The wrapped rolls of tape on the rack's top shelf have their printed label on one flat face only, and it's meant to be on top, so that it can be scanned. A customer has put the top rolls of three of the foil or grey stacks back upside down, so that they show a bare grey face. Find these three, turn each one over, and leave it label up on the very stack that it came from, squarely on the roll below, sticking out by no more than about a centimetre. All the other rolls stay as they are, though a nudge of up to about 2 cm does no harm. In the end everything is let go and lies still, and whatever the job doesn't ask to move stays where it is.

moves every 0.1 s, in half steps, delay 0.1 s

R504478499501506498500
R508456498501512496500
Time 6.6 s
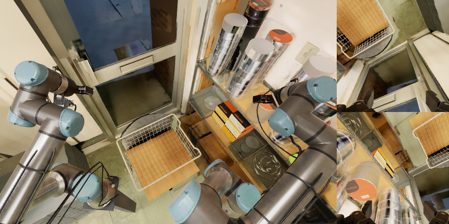C557 R611659367503587549400500507087 L401664380501588547400500504087

R517412495503524489500
R524374496505536486500
R531338494510546483500
R536314494515554479500
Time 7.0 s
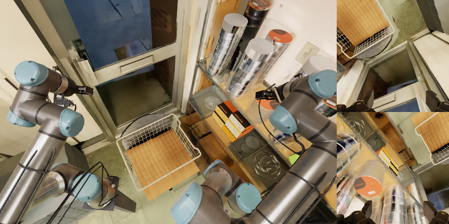C557 R613651366511586549401503515087 L401664380501588547400500504087

R538296494521558480500
R540288493528562480500
R539282491534562480500
R539282491541564483500
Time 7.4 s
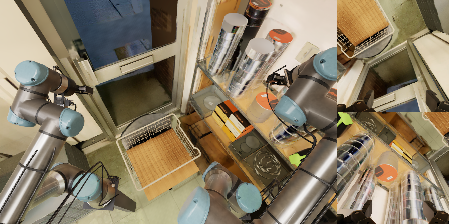C557 R617627366530581551408509539087 L401664380501588547400500504087

R537294492544560486500
R535306492544554488500
R529340494539544491500
R524370496533536493500
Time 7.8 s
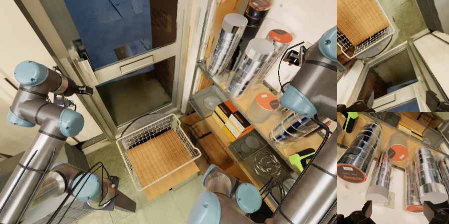C557 R622602365548569554421507562087 L401664380501588547400500504087

R515412496524524496500
R510446497514514498500
R504470499508508498500
R502486501
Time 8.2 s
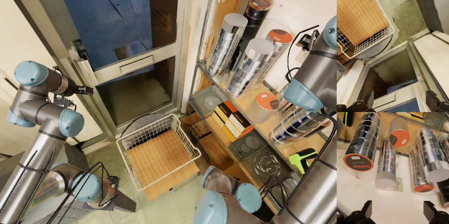C557 R624590364556562555429501571087 L401664380501588547400500504087

R501492502
hold
hold
hold
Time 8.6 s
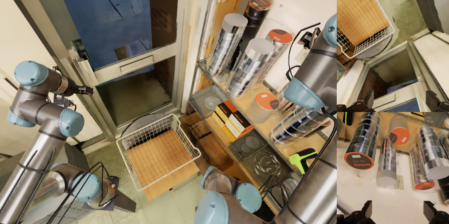C557 R624589364557561555430500572087 L401664380501588547400500504087

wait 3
R518512512497500503500
R535522524495502505500
R568540546491504511500
R594556563485506514500
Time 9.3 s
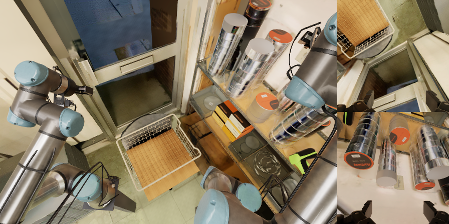C557 R627590366556563554431500572087 L401664380501588547400500504087

R620570581482508519500
R637578593481510522500
R648584601479512522500
R653588603480512524500
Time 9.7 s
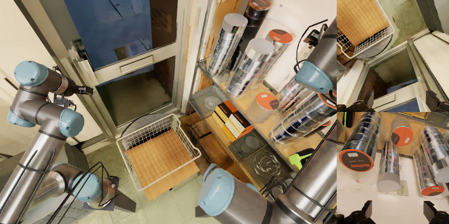C557 R639597375553569548433500574087 L401664380501588547400500504087

R655590605480514524500
R658592606480514524500
R658592606480514526500
R658592606480514526500
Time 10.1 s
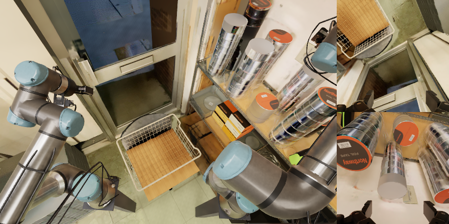C557 R658607388548578539437501577087 L401664380501588547400500504087

R658592606481514528500
R658592606481514528500
R650588602483514528500
R645586597482514526500
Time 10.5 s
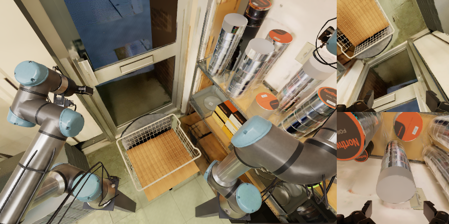C557 R677618401541586530441500581087 L401664380501588547400500504087

R622572583485512523500
R599560568488510518500
R568542546493506512500
R542528526496504507500
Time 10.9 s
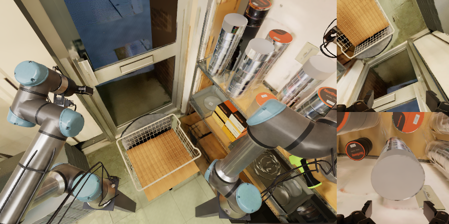C557 R692627411534591522445500584087 L401664380501588547400500504087

R522516513
R512508505
R505504503
R502502501
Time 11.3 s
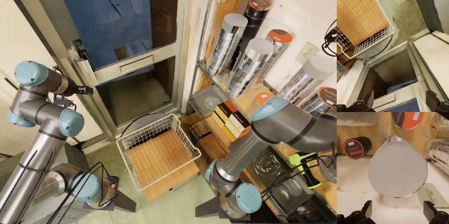C557 R696629414532592520446500584087 L401664380501588547400500504087

R502502499
hold
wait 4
R513514511
R527526522
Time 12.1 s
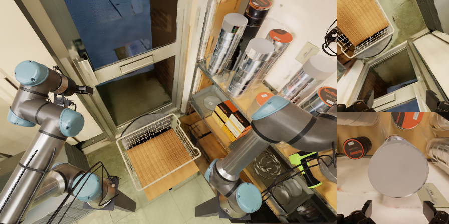C557 R696630414532593520447500585087 L401664380501588547400500504087

R536548527
R539568531
R529582523
R519588516
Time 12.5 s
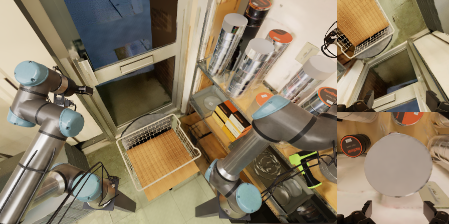C557 R700634417532592520447500585087 L401664380501588547400500504087

R498570501
R477546485
R462524475
R452508469
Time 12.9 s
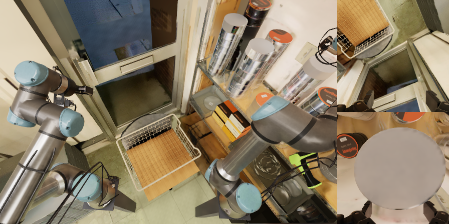C557 R700643417532593520447500585087 L401664380501588547400500504087

R446502469
R446496469
R458496476
R471496483
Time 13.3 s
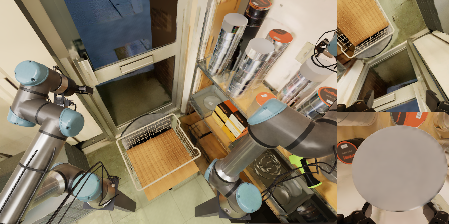C557 R694644413532593520447500585087 L401664380501588547400500504087

R486472494
R496450499
R493434498505506496500
R491426496511512493500
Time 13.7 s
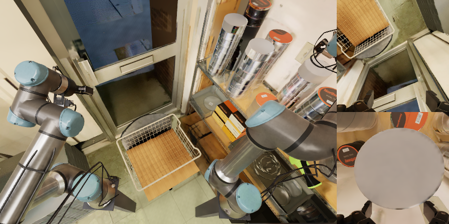C557 R692642412532593520447500585087 L401664380501588547400500504087

R471438483524528487500
R450448470535540482500
R425452454554556477500
R405458441569568473500
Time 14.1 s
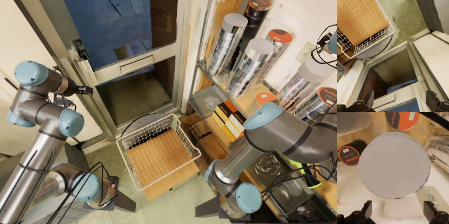C557 R690634410538589524455495589087 L401664380501588547400500504087

R390458432586574472500
R382458426596576472500
R385468428605572475500
R392478430610568476500
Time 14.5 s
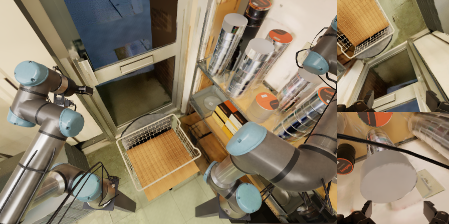C557 R678629403557573536481469593087 L401664380501588547400500504087

R414506443617560481500
R434530456622554483500
R456558468625546487500
R471578479627538488500
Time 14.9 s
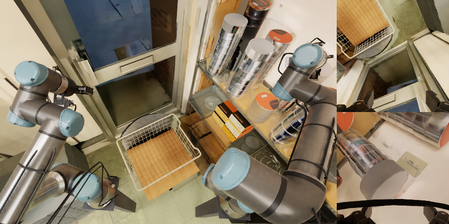C557 R667629397574547548499430571087 L401664380501588547400500504087

R481584484622528490500
R486586487613520490500
R489574489595514493500
R489560491577508494500
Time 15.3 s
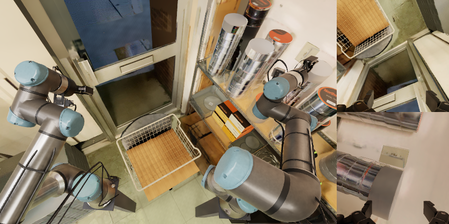C557 R665638395583517553502404528087 L401664380501588547400500504087

R492540492551504496500
R495526495531502498500
R497514497516500500500
R498508501508500500500
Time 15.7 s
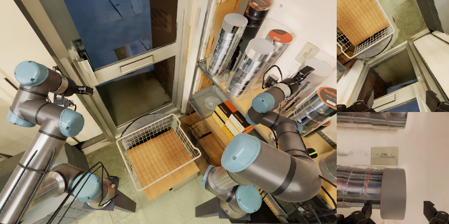C557 R664644394585501553500400503087 L401664380501588547400500504087

hold
hold
hold
hold
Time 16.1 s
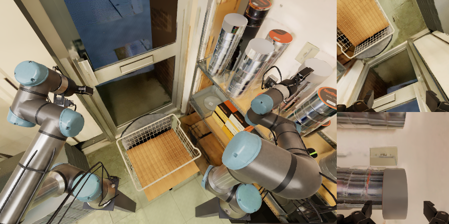C557 R664645394585500553500400500087 L401664380501588547400500504087

hold
hold
hold
R513498509500500500488
R525498516500500500488
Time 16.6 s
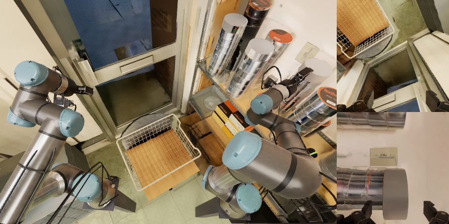C557 R664645394585500553500400500087 L401664380501588547400500504087

R540498526500500500488
R551500534
R553500535
R553500535
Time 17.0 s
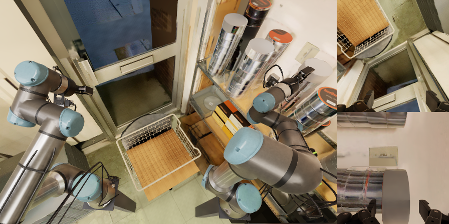C557 R668645397585500553500400500075 L401664380501588547400500504087

R540500526500500500460
R528500517500500500460
R517500510500500500460
R510498506
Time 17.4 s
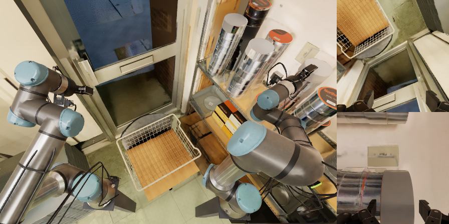C557 R673645401585500553500400500069 L401664380501588547400500504087

R505498503500500500460
R502498501500500500460
R502498499500500500460
R499498498500500500460
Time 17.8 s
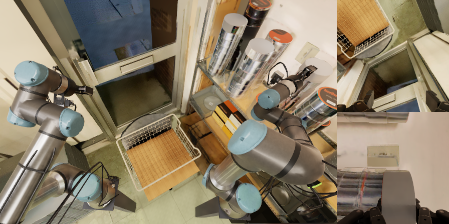C557 R674645401585501553500400500051 L401664380501588547400500504087

hold
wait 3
R498488499
R500476500
R500454500476498502490
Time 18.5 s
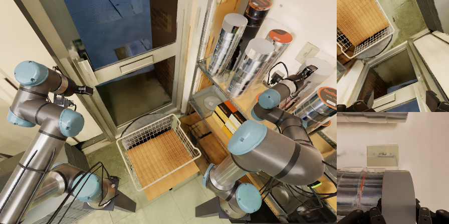C557 R674645401585501553500400500051 L401664380501588547400500504087

R500434500454498506490
R500424500425492512490
R498420499403486516490
R497422497382476518490
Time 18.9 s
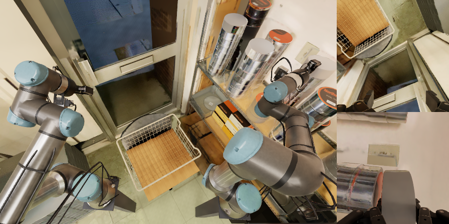C557 R674638402584512553503402517051 L401664380501588547400500504087

R494426493370466519490
R492436492362450517490
R491444490355436517490
R491458488356420510490
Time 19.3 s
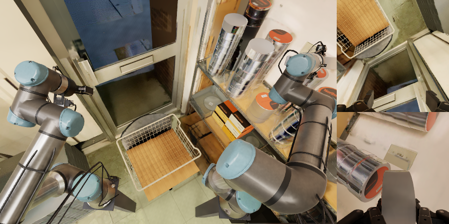C557 R674630402576543549504422562051 L401664380501588547400500504087

R491468488357406506490
R491486490365396493490
R492496492379388483490
R495500495395386464490
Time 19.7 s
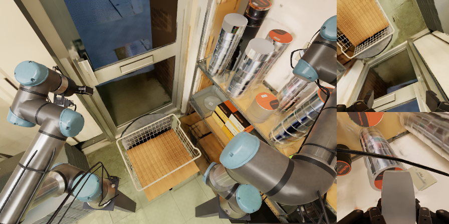C557 R673626401559571538477470593051 L401664380501588547400500504087

R498498499408384451490
R502500501418386429490
R503502503427390414490
R503510503434398396490
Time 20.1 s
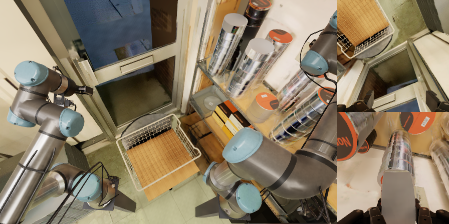C557 R673625401556575535434515574051 L401664380501588547400500504087

R502520501439406382490
R502534501444422370490
R500546500447434365490
R497544497452450364490
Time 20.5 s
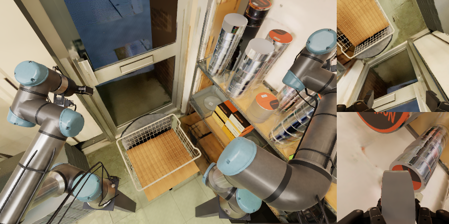C557 R674627402571555545430563534051 L401664380501588547400500504087

R495540495455462367490
R494528493459474374490
R494518493464482383490
R494512493474490414490
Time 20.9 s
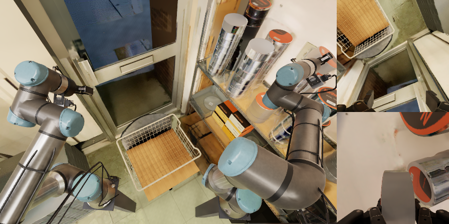C557 R674631402583521552469595510051 L401664380501588547400500504087

R494508493482496443490
R495506495489500468490
R498506499494500485490
R498504501498500492490
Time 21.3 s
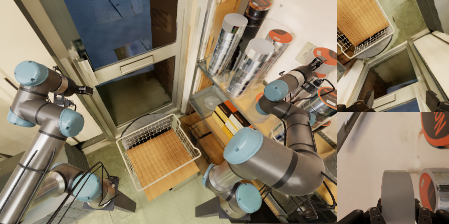C557 R674632401584501554498600501051 L401664380501588547400500504087

R501504502
R501504502
hold
hold
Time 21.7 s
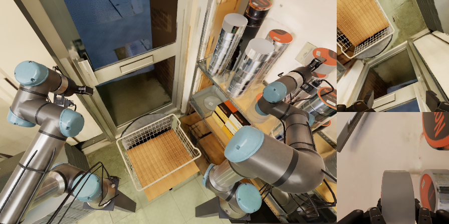C557 R674632401584499554501600500051 L401664380501588547400500504087

hold
hold
hold
R501518498
R505534495
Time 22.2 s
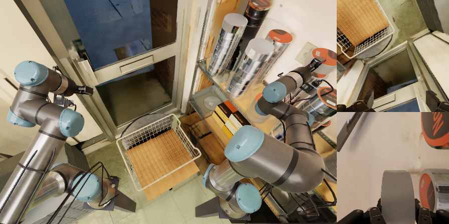C557 R674633401584499554501600500051 L401664380501588547400500504087

R505550495
R507562494
R505564495
R505562496
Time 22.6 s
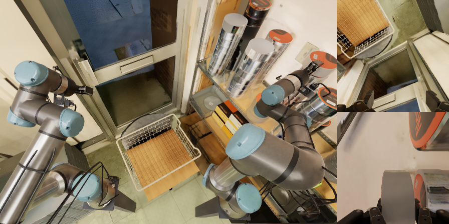C557 R674639401584500554500600500051 L401664380501588547400500504087

R503546497500500500517
R503530497500500500517
R501516498500500500517
R501508498500500500517
